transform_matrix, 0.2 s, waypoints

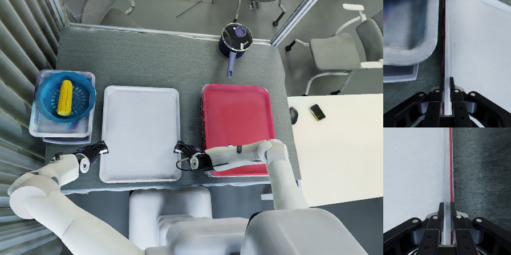R 398 23 47, 58 27 -77, -1 -94 -34, 11. L 400 366 48, 57 -29 -77, -1 -94 34, 11. Camera 151 201 1140, 28 -20 -94, -5 -98 19
right matrix: 0.816 -0.014 0.579 0.398 -0.208 -0.940 0.270 0.023 0.540 -0.341 -0.770 0.047; gripper: 0.011
left matrix: 0.820 -0.007 0.573 0.400 0.191 -0.939 -0.286 0.366 0.540 0.344 -0.768 0.048; gripper: 0.011

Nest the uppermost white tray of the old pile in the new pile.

right matrix: 0.816 -0.009 0.578 0.398 -0.205 -0.940 0.274 0.023 0.541 -0.342 -0.768 0.047; gripper: 0.000
left matrix: 0.821 -0.014 0.571 0.401 0.184 -0.940 -0.288 0.366 0.541 0.341 -0.769 0.047; gripper: 0.000
